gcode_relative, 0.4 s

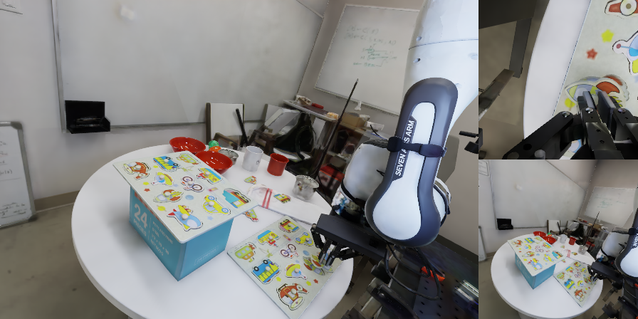R 320 -53 53, -2 -7 -100, 96 27 -4, 11. Camera 254 499 485, 56 -72 -42, -69 -68 24

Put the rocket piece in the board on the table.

G91 G1 X-0.3 Y-0.2 Z-4.4 A-0.1 B0.2 C-0.1 S0.5
